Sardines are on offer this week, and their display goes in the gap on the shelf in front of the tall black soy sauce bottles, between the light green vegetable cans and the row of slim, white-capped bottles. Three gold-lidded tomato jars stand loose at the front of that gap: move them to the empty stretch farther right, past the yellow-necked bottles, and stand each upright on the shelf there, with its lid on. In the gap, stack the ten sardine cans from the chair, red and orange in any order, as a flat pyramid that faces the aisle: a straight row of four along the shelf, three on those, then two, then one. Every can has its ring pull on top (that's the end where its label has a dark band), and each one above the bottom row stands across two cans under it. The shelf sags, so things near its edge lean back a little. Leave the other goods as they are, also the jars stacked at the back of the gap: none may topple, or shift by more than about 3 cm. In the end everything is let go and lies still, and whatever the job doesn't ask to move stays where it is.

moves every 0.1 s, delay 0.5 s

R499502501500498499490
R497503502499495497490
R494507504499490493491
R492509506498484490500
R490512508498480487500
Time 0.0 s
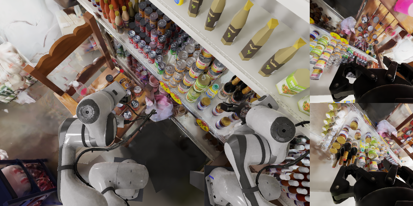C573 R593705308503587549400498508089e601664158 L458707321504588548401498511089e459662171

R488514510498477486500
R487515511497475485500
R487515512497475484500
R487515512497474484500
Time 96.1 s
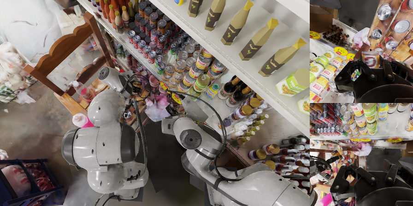C573 R531732304499589546570534437089e614640195 L476776351538592511414531540056e463640255

L543476469516523487490
L546479470515523488490
L547482471515522488490
L537484479512516490490
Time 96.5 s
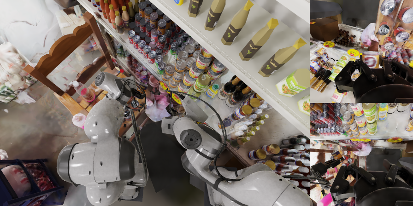C573 R531732304499589546570534437089e614640195 L484767341550586511431531566056e464637243

L538486479512516490490
L540486478513517489490
L535487482511514490490
L537487481511515490490
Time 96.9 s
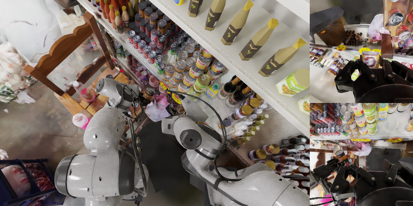C573 R531732304499589546570534437089e614640195 L494763333559580509449528581056e464636236

L540486479512517489490
L536486483511514490490
L538486481511515490490
L541486479512516489490
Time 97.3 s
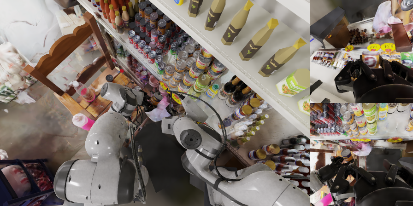C573 R531732304499589546570534437089e614640195 L504762327565576505466523591056e464636232

L536486483511514490490
R500507504 L538486482511515489490
R500513507 L540486480512516489490
R500514508 L534487484510513490490
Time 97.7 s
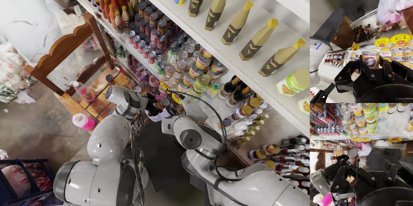C573 R531732304499589546570534437089e614640195 L514761320571571500484516598056e464636231

R498521512 L525488491507508492490
R497525515 L515489497505503494490
R497522514 L510489501504501494490
R496523513 L509490502503500494490
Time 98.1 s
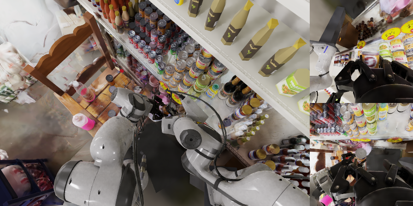C573 R531732304499589546570534436089e614640196 L522760314574567495499508600056e465636230

R495521512 L509490502502500495490
R495519511 L509490502502500495490
R495518509 L507491502502500496490
R495516508503501501500 L505493502501500497490
